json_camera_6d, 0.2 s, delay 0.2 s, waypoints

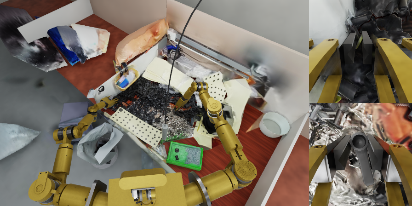R 181 65 1523, -23 47 85, 79 -42 44, 26. L -338 -53 1633, 29 -26 92, 85 51 -13, 9. Camera 1346, -2 -55 -83
{"right": {"position": [0.181, 0.065, 1.523], "rotation": [-0.567, -0.777, 0.274, 0.791, -0.421, 0.444], "gripper": 0.026}, "left": {"position": [-0.338, -0.053, 1.633], "rotation": [0.437, -0.818, -0.373, 0.850, 0.511, -0.125], "gripper": 0.009}}

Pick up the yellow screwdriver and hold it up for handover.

{"right": {"position": [0.182, 0.066, 1.523], "rotation": [-0.571, -0.774, 0.274, 0.788, -0.424, 0.446], "gripper": 0.000}, "left": {"position": [-0.338, -0.054, 1.632], "rotation": [0.558, -0.733, -0.390, 0.774, 0.629, -0.075], "gripper": 0.009}}
